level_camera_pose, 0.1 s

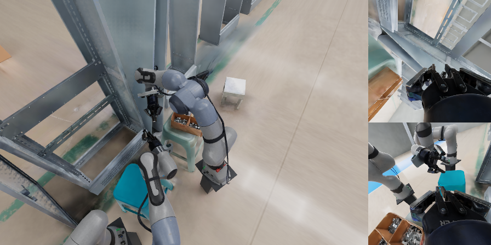R -201 977 653, 13 36 -92, -96 28 -2, 14. L -236 959 545, -51 20 83, -54 -84 -13, 38. Camera 1208, 0 84 54, 100 0 0
R450744413513536408404528498014 L441740386449520583446416487038

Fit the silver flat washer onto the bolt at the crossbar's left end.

R445738408505524403411545507000 L441740386448521583446416487038
